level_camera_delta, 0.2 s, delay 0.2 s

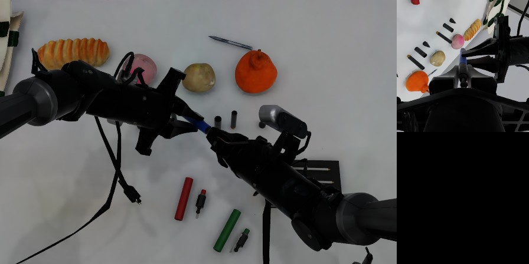R 17 669 316, -58 41 70, -62 -79 -5, 13. L -29 688 355, 69 71 15, -43 56 -70, 14. Camera 841, -2 90 44, 100 3 0

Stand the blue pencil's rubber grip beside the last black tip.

R505498490498502499487 L500500500500500500486
